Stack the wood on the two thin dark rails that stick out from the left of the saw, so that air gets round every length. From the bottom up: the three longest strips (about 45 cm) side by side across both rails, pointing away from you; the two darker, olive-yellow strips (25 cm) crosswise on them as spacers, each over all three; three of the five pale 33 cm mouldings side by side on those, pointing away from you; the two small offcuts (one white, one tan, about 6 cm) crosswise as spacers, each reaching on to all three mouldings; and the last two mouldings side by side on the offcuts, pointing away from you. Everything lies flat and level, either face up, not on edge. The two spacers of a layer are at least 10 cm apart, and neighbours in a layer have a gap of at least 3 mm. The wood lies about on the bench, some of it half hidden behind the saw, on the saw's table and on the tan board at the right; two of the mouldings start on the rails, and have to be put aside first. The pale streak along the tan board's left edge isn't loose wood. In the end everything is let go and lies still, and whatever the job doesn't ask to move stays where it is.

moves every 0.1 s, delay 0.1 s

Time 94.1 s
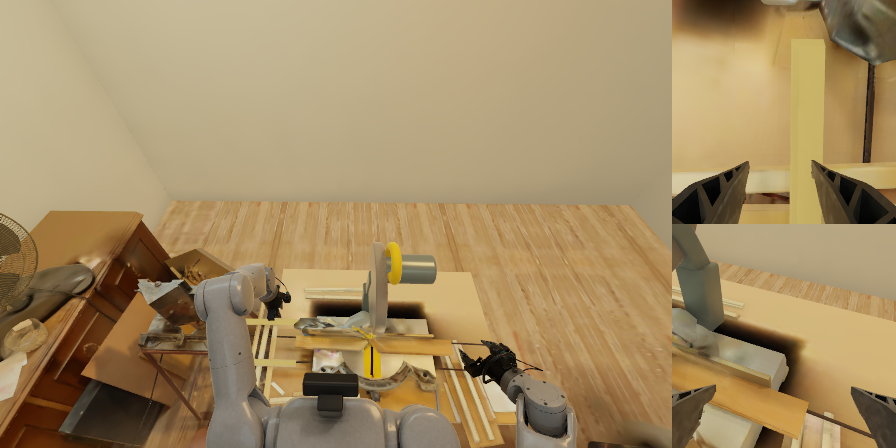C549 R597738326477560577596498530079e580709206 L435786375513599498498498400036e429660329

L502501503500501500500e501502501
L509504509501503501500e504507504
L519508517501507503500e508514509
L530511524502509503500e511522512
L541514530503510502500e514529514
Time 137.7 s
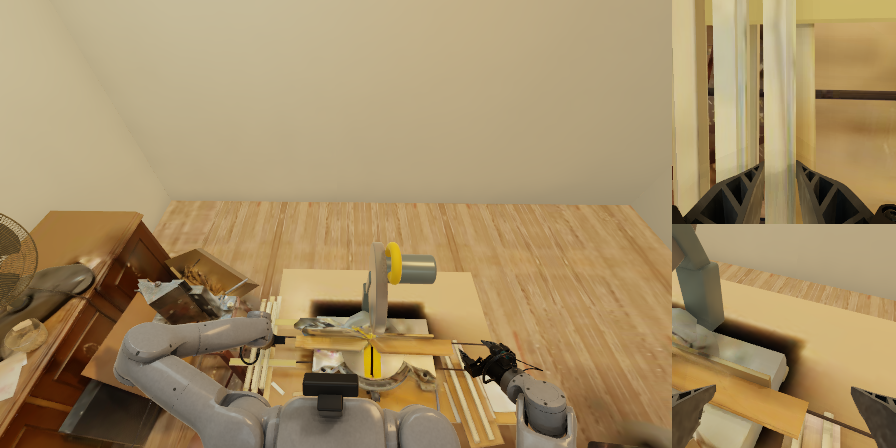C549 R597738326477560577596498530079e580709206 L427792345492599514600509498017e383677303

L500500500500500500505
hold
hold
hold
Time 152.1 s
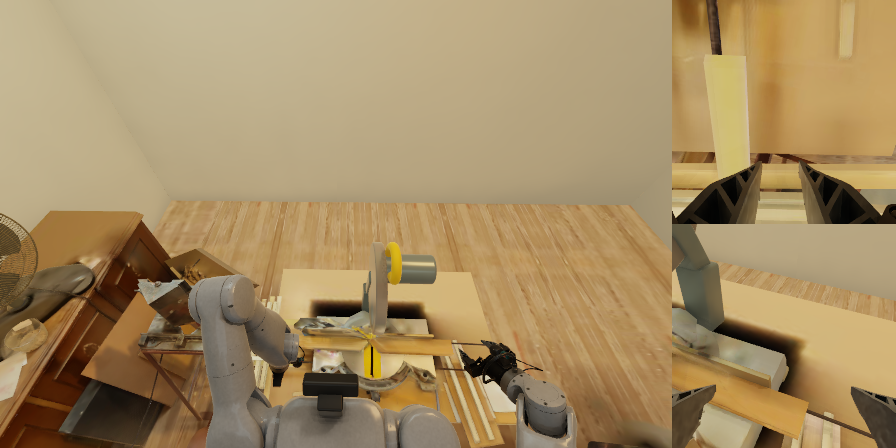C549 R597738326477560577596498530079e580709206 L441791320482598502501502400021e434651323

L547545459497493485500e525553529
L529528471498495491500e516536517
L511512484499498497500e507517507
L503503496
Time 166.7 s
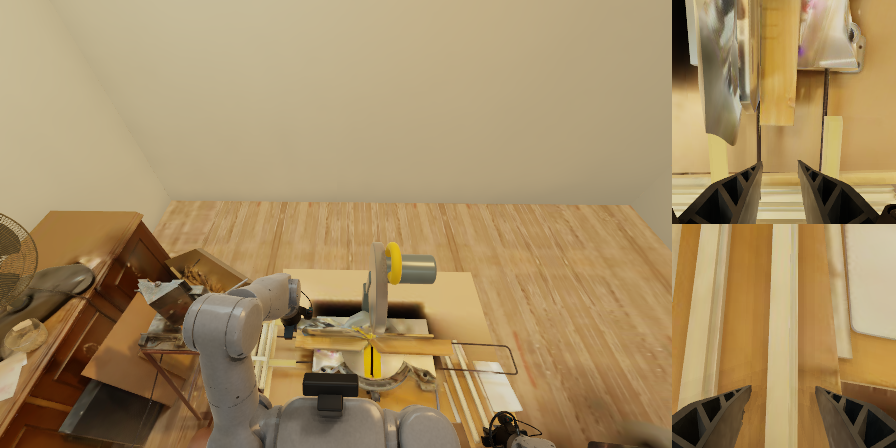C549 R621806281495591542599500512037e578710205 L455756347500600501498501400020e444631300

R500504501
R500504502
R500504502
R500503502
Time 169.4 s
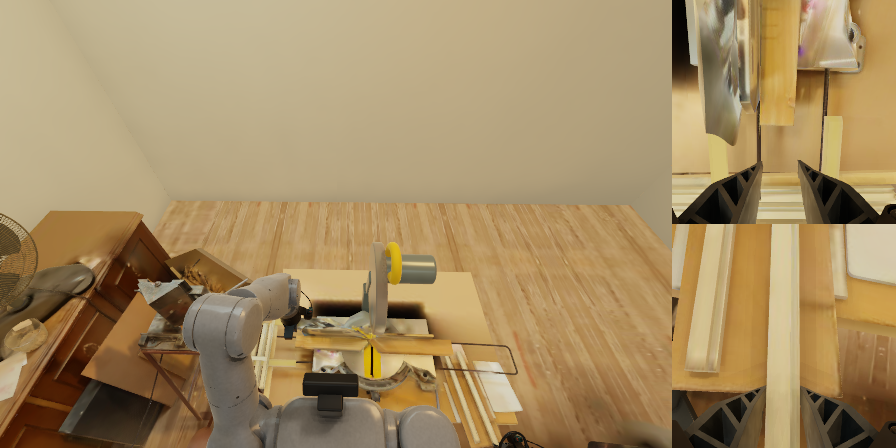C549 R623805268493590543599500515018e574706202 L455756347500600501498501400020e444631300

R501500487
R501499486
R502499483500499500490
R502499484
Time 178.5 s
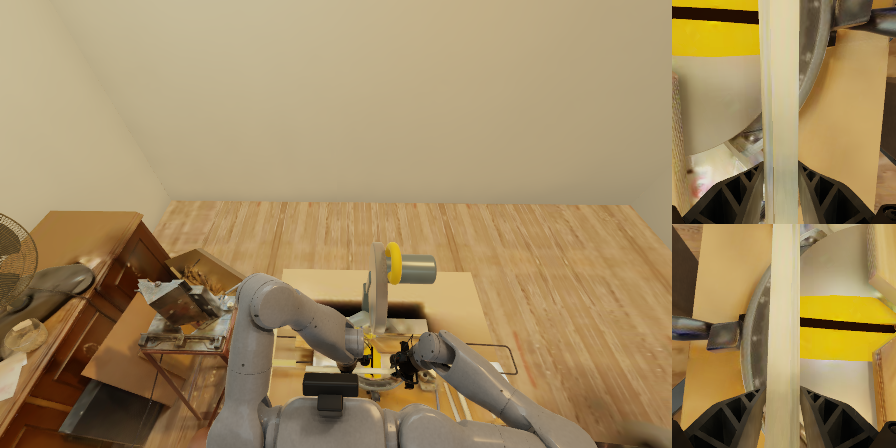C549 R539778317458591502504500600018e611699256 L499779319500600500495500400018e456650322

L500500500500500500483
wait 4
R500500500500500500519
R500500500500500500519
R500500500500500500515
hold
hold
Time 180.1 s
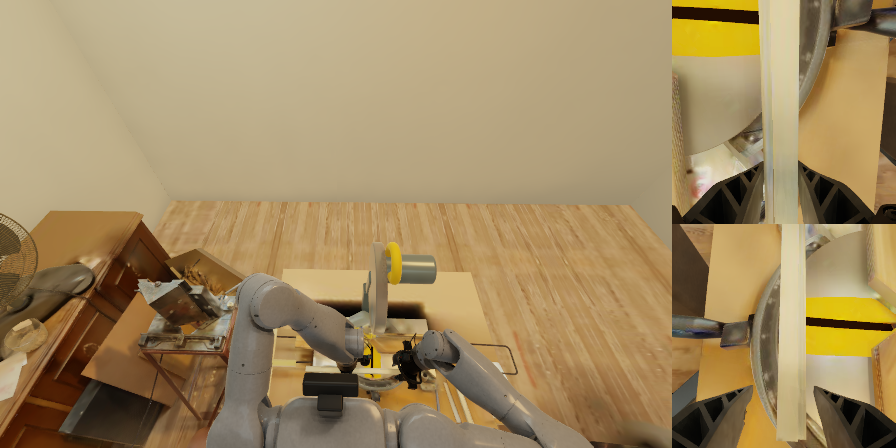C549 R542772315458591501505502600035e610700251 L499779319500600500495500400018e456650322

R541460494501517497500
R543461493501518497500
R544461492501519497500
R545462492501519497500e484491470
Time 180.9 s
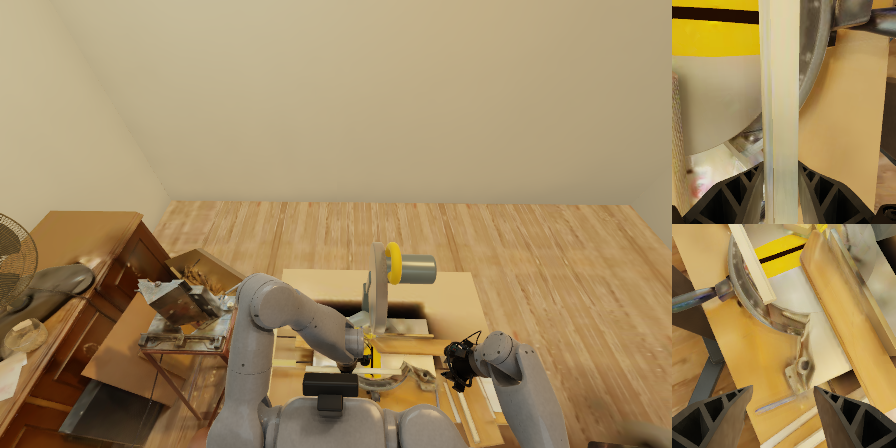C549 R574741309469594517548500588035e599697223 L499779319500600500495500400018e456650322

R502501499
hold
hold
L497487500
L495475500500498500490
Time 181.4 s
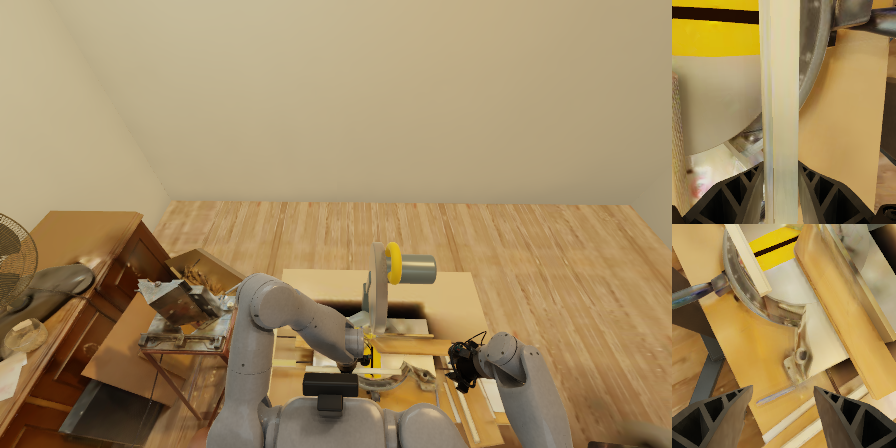C549 R576741309471594517550500587035e598696222 L499779319499600500495500400018e454649321

L480468503501490501490
L465468504501484503490
L459468508501481503490
L460468511502481502490
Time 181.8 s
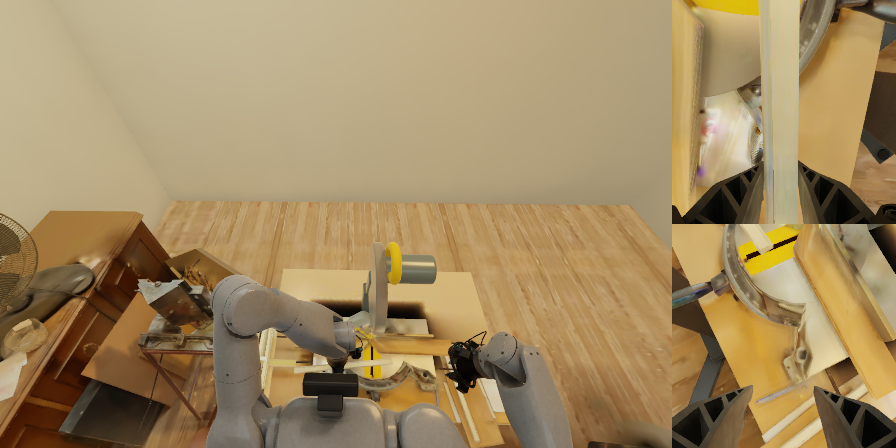C549 R576741309471594517550500587035e598696222 L489767319496600500511500401018e444641314

L460468514503481501490
L461469515504481500490e465478459
L463469518504480498490e467481456
L464469520505481497490
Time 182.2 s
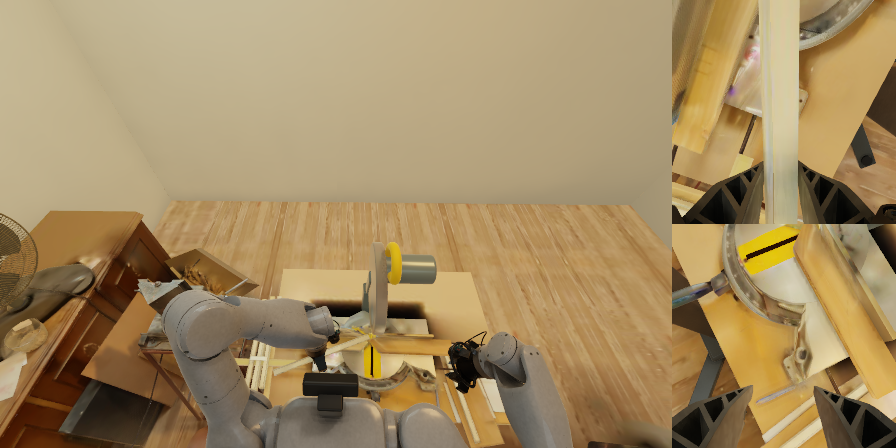C549 R576741309471594517550500586035e598696222 L473754324495600502537504407018e429633300

L466470522505481496490
L468470523505481494490
L482482515503489496490e487496474
L496493506502496498490e503495488
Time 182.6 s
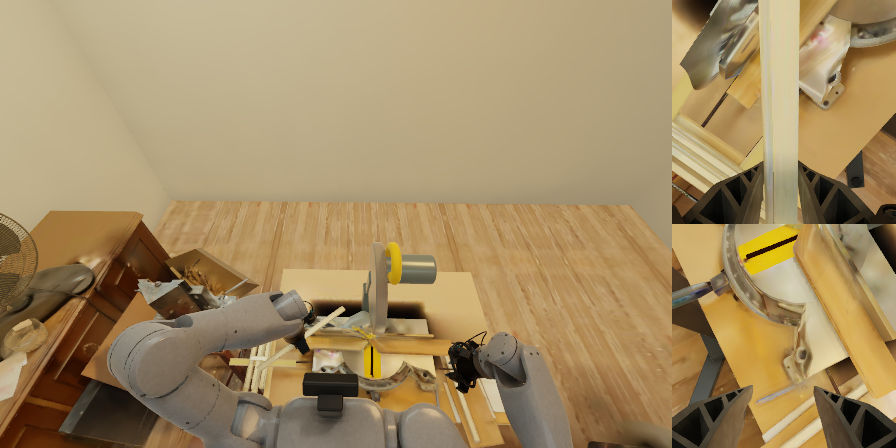C549 R576741309471594517550500586035e598696222 L460743331499600507559507420018e417630286

hold
hold
L499503505500497498490e495503505
L495509520500490493490e483512516
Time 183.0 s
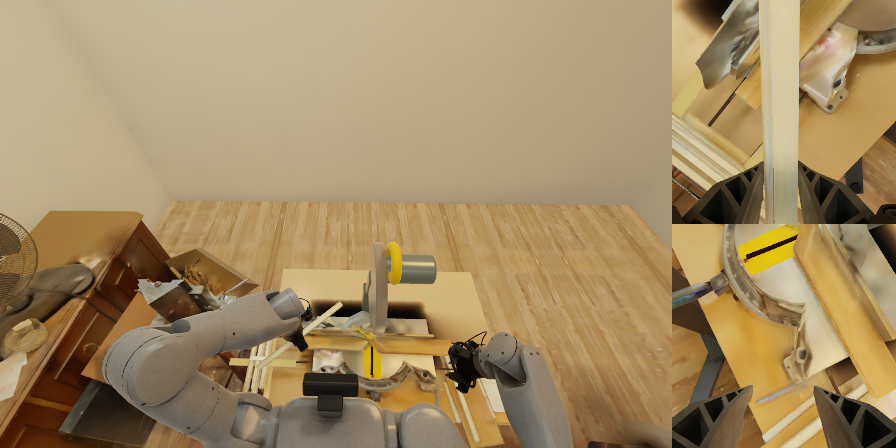C549 R576741309471594517550500586035e598696222 L459742333499600509561507421018e416630284

L485521537500479489490e467525528
L466538544499469489490e456538534
L443559536496462492490e451549533
L424575517492458497490e452555526
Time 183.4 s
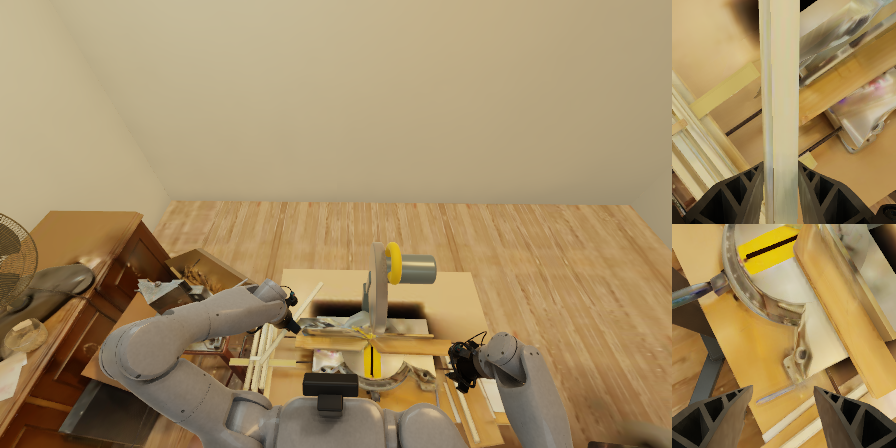C549 R576741309471594517550500586035e598696222 L448753348508599513584500446018e404641292

L417581493488460502490e458555517
L427572476488468505490e468547508
L453548475491480504490e480530503
L482520486495492501490e492513500
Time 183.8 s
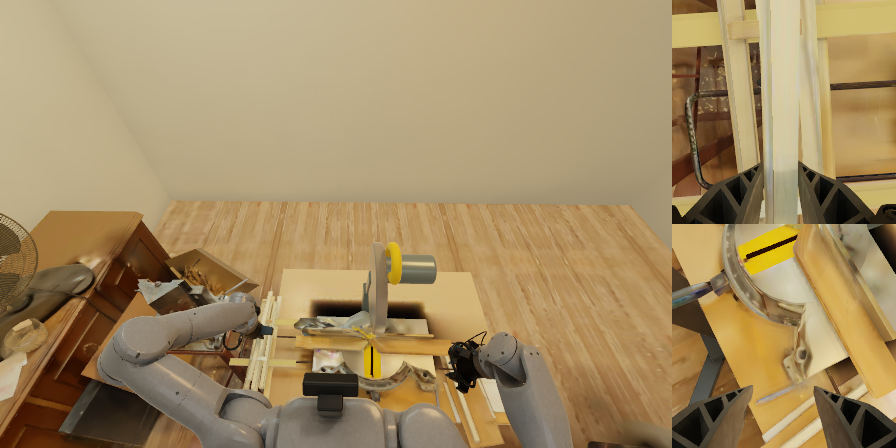C549 R576741309471594517550500586035e598696222 L418781344500600502600500492018e388659298

L496505497
hold
hold
hold
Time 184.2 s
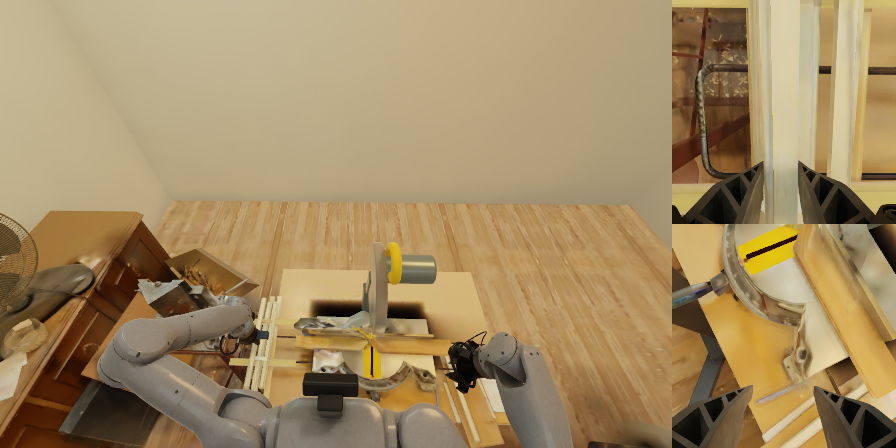C549 R576741309471594517550500586035e598696222 L415784342500600499600500497018e387662298

hold
L501501500
L501503500
L501504500
L500504501
L500504501
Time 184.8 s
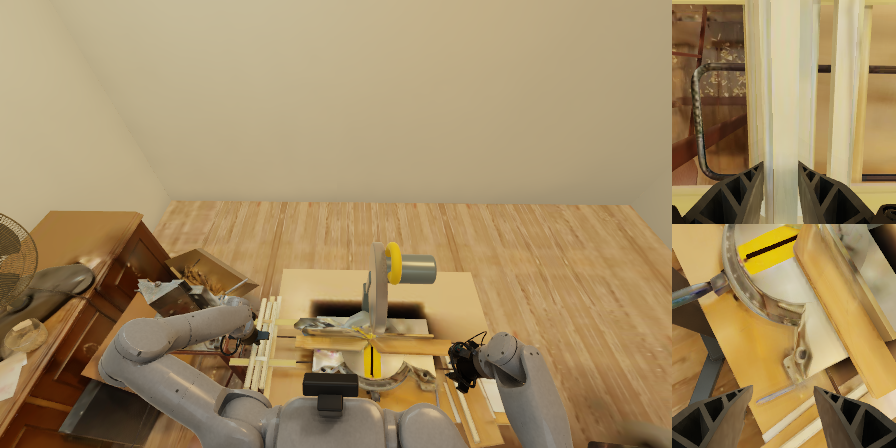C549 R576741309471594517550500586035e598696222 L416785342500600499600500497018e387663299

L500504501
L501504500
L501504501
L500504501
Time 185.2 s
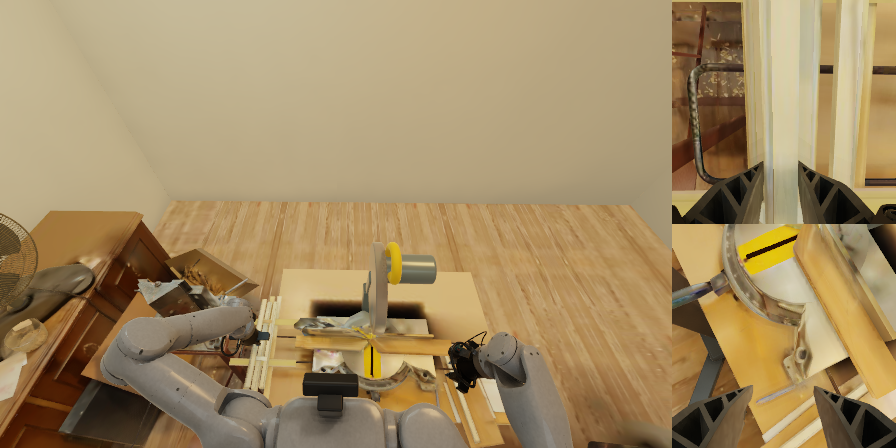C549 R576741309471594517550500586035e598696222 L416787342500600499600500497018e387663300

L500504501
L500503500
hold
hold
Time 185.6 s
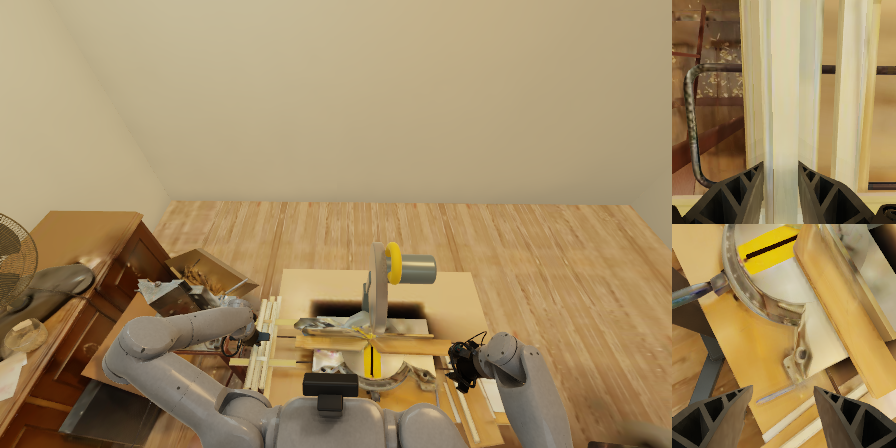C549 R576741309471594517550500586035e598696222 L416788342500600499600500497018e387664301

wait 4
L500500500500500500514
L500500500500500500510
L500500500500500500507
hold
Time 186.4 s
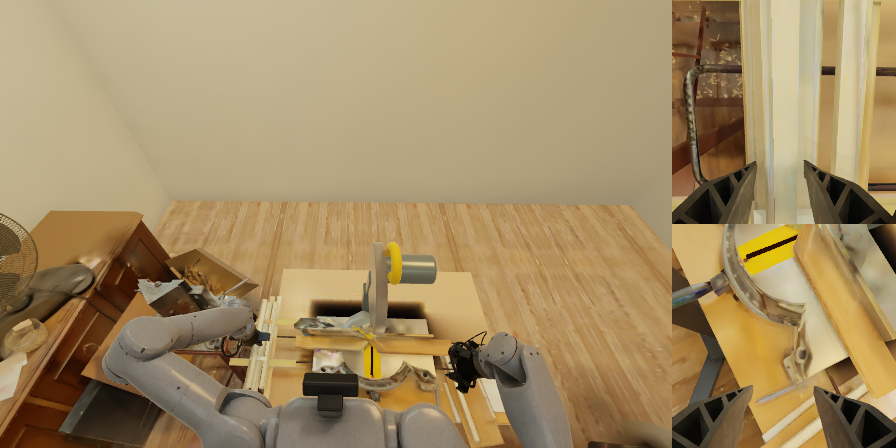C549 R576741309471594517550500586035e598696222 L416788342500600499600500497027e387664301

hold
hold
L502490500
L504479500500502500500
L518472501501508501500
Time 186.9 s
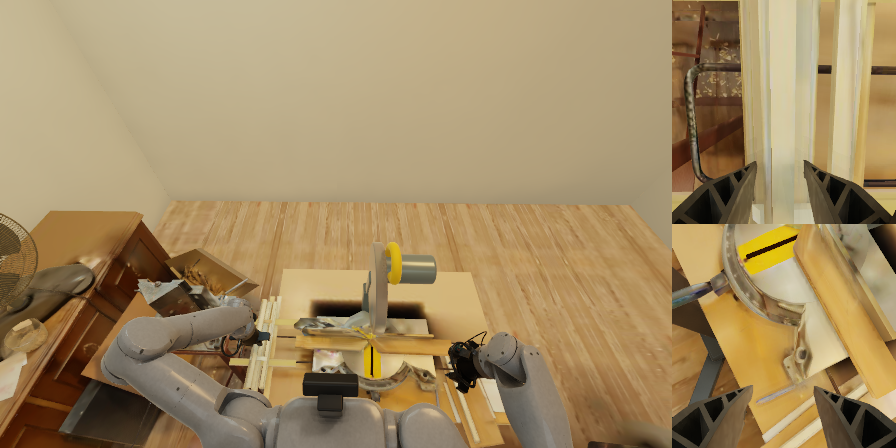C549 R576741309471594517550500586035e598696222 L416786342500600499600499496027e387663300

L531471500501513501500
L538471499500516500500
L538472500500516501500
L539472500500516501500
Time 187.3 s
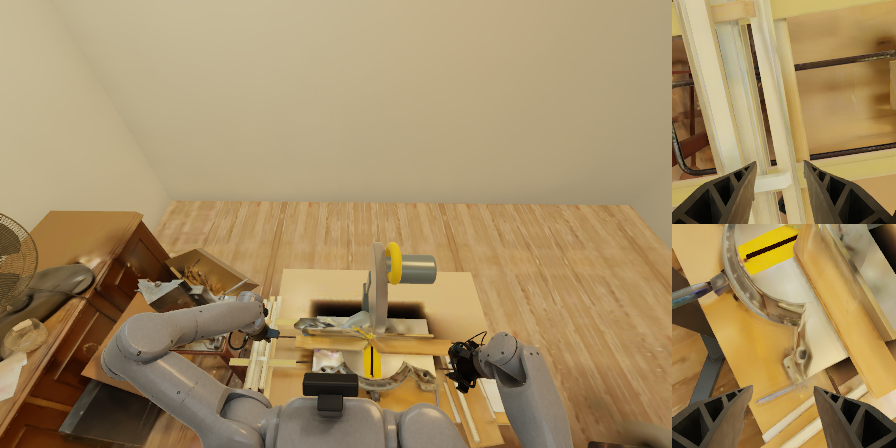C549 R576741309471594517550500586035e598696222 L428775342500600499598500479027e392656300

L539472500500517501500
L539471500501516499500
L539471500501516499500
L524483500500509500500e518486501
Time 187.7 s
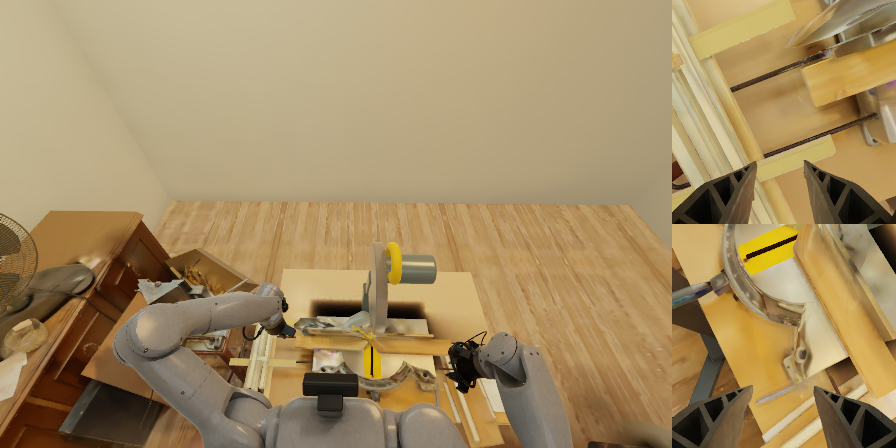C549 R576741309471594517550500586035e598696222 L444764342500600499590500457027e400649303

L508494501501503500500e511491500
hold
hold
hold
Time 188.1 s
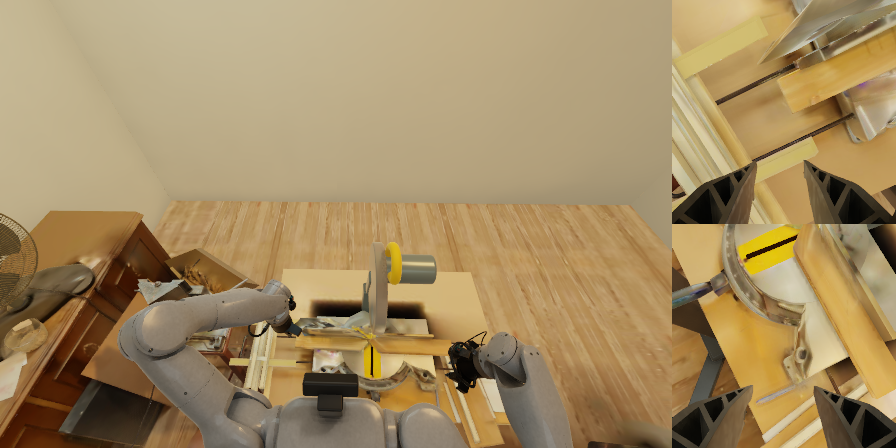C549 R576741309471594517550500586035e598696222 L448761343500600500588500453027e403646303

hold
R503503500501501501500e498501498
R513511501502506502500e494503492
R527522500503513502500e487505485
R539535495504520503500e480507478
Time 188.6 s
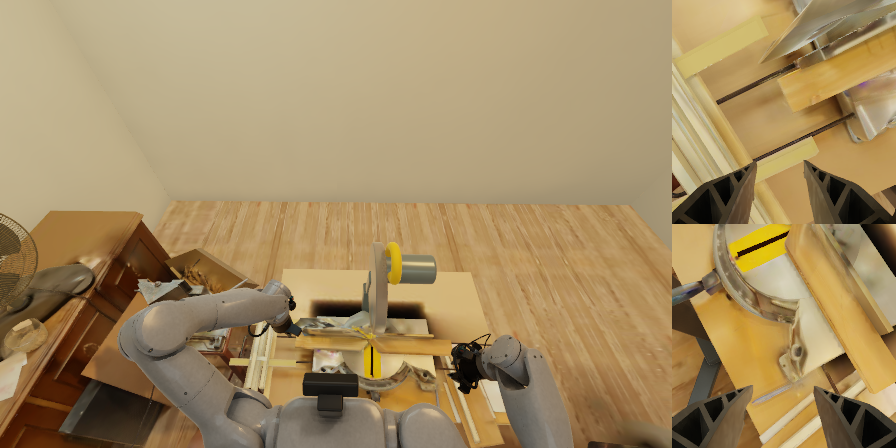C549 R580744309471593521555499583035e596696219 L448761343500600500588500452027e404646303

R546547486504525504500e474509474
R548557474503528504500e468511472
R545566463502530503500e464513472
R537572452502531503500e461514474
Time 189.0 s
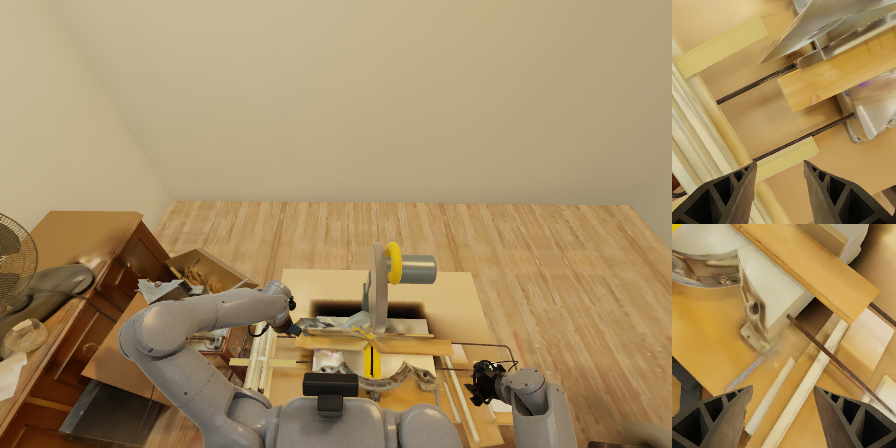C549 R599765304478591535581497559035e586700209 L448761343500600500588500452027e404646303

R525572445501529503500e460513477
R513568443499526503500e462512481
R502559448499522502500e467511486
R496546460499517502500e473508490
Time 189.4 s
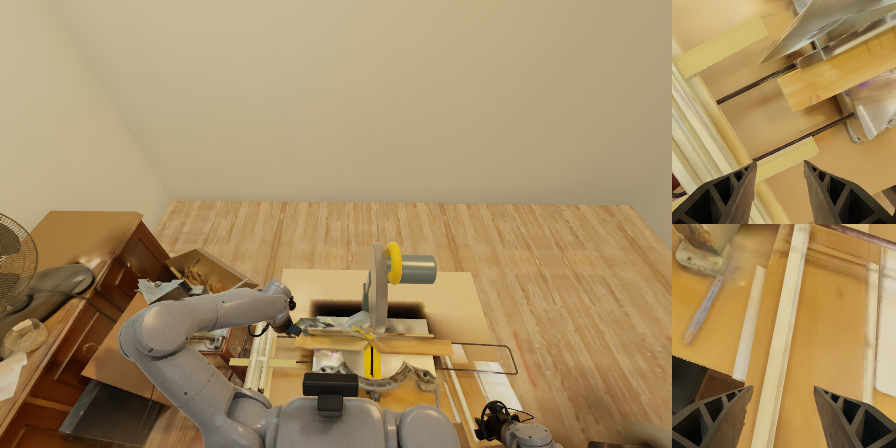C549 R610792284491590542597498524035e573704200 L448761343500600500588500452027e404646303

R494528475499511502500e483506494
R497511491500504501500e493503498
R499502500
R500499502
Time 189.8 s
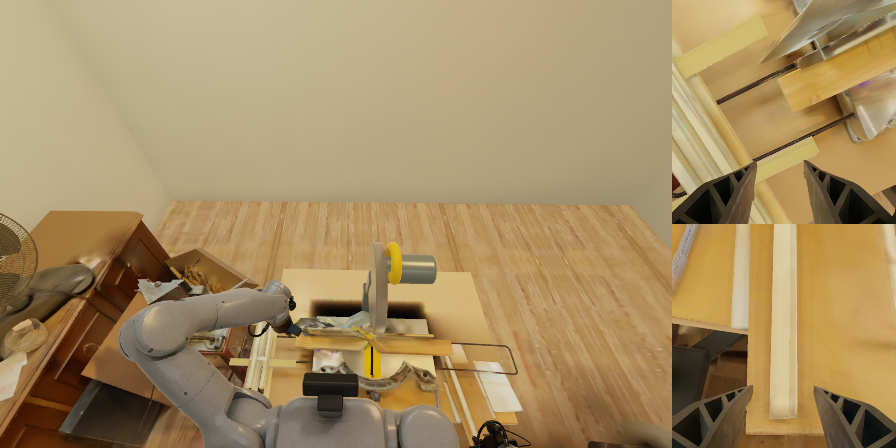C549 R609802274495591541599500511035e566706198 L448761343500600500588500452027e404646303

R500499502
R500499502
R500499502
R499499502
R499499502
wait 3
R500501502
R500502503
R500502504
R500502504
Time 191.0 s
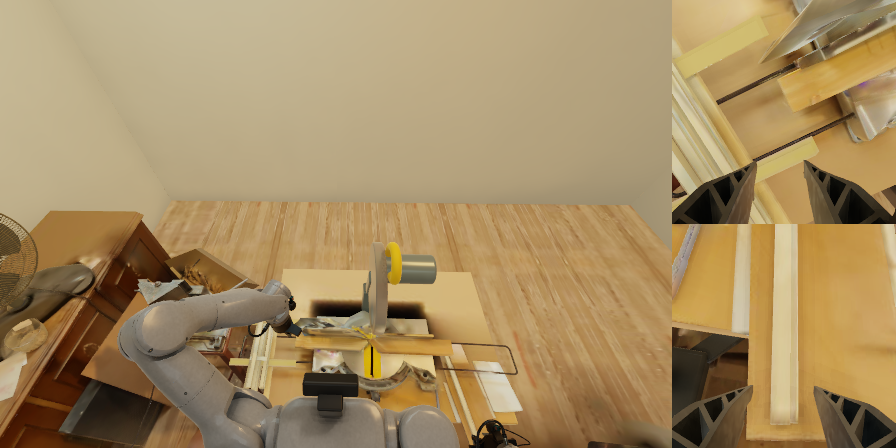C549 R609803275495591542599500511035e566707198 L448761343500600500588500452027e404646303

R500502504
R500502503
R500503503
R500503503
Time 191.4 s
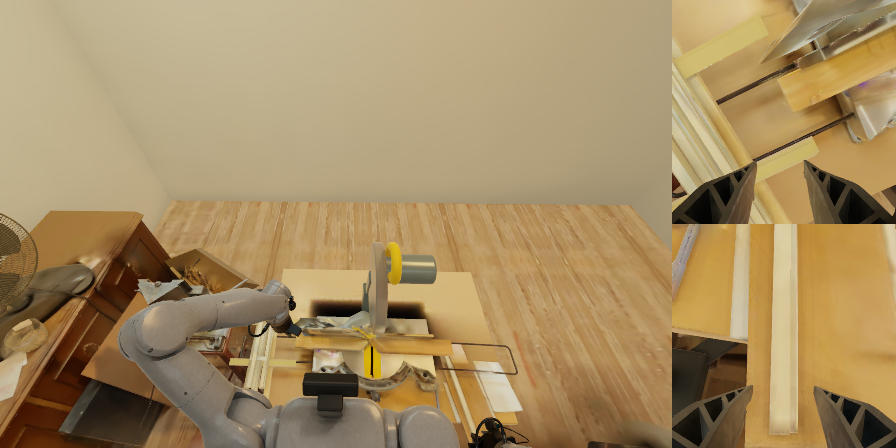C549 R609803277495591542599500511035e567707198 L448761343500600500588500452027e404646303

R500503503
R500503503
R500503503
R500502502
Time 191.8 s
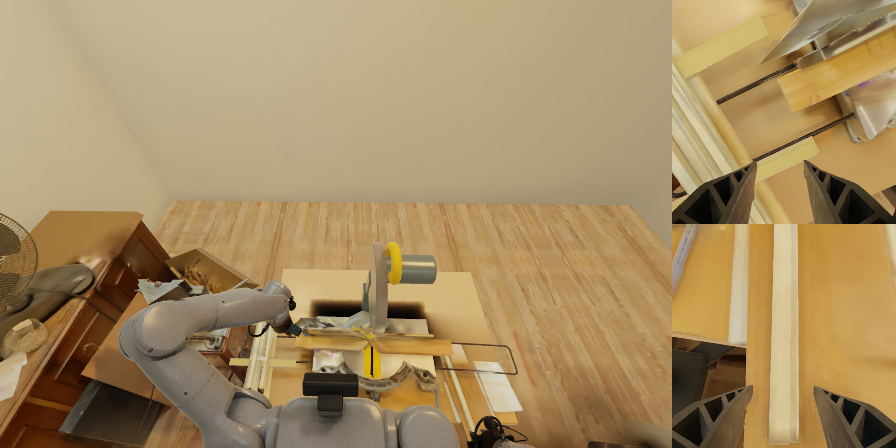C549 R608804278495591542599500511035e568708199 L448761343500600500588500452027e404646303

R501503502
R501504502
R500504502
R500504502
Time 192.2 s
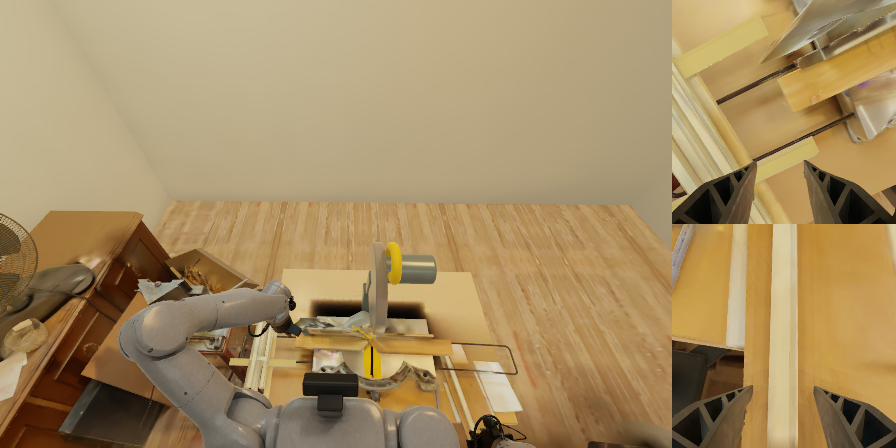C549 R608805278495591542599500512035e568709199 L448761343500600500588500452027e404646303

R500504502
R500503501
R500503500
R501504500
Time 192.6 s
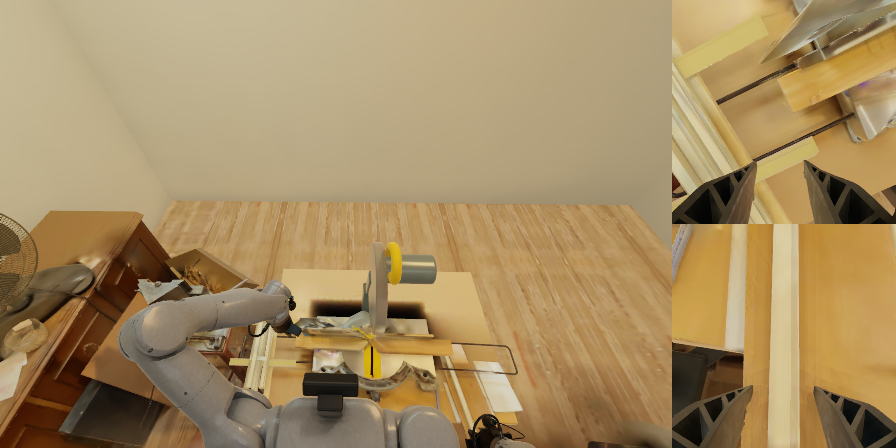C549 R608806279495591542599500511035e569710200 L448761343500600500588500452027e404646303

R501504501
R500504501
R500504500
R500504500
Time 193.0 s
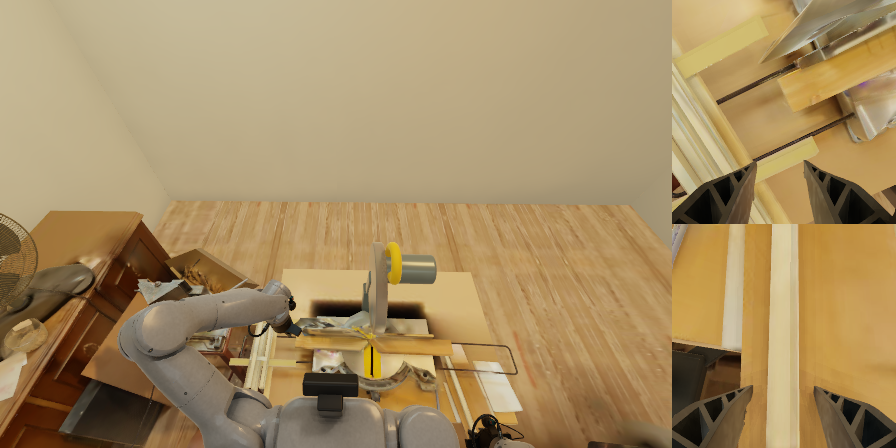C549 R608807279495591542599500511035e569710200 L448761343500600500588500452027e404646303

R501503500
R500503501
R500503501
R500503500
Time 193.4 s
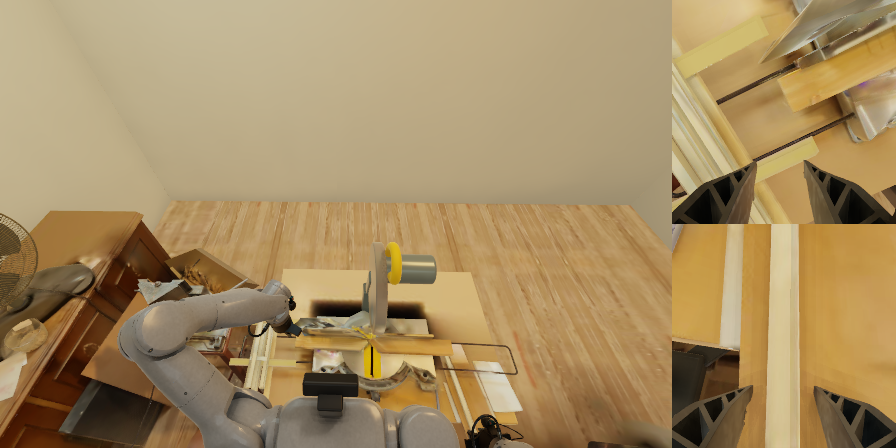C549 R608808279495591542599500511035e569711200 L448761343500600500588500452027e404646303

R501503500
R501504500
R500500500
R500500500
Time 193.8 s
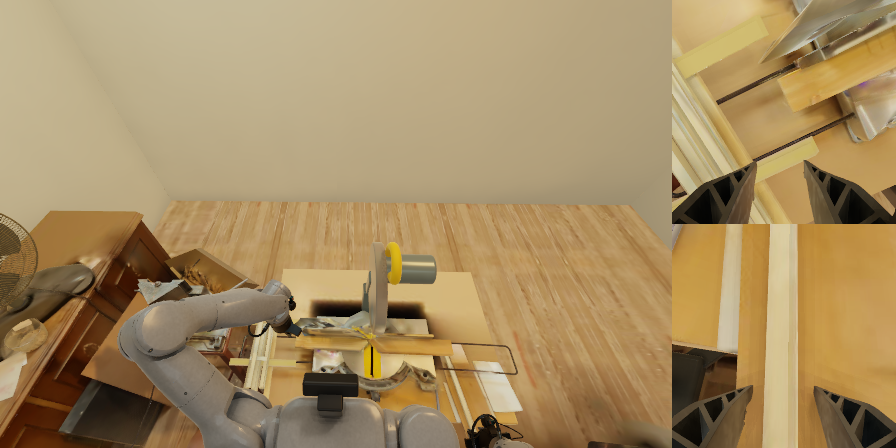C549 R609809280495590542599500512035e569711200 L448761343500600500588500452027e404646303

hold
hold
hold
R500500500500500500465
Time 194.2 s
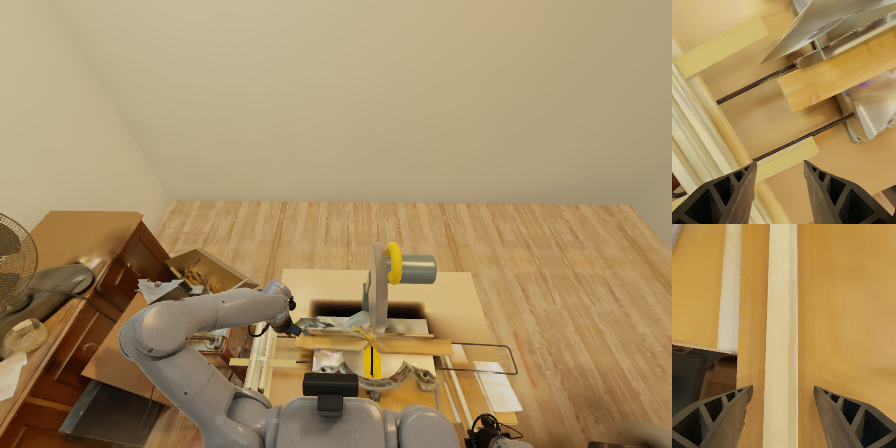C549 R609809280495591542599500512035e569711200 L448761343500600500588500452027e404646303

R500500499501500500465
R500500499501500500479
R500501499500500500483
R500501499500500500483
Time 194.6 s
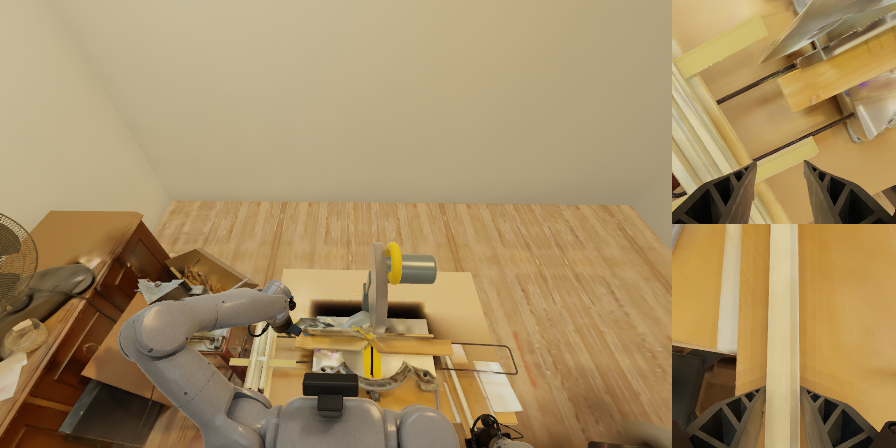C549 R609808280495590543599500512018e569711200 L448761343500600500588500452027e404646303

R500501499500500500483
R499490493498500500490
R498480487496500500490
R496471471491500499490
R494468458487500499490
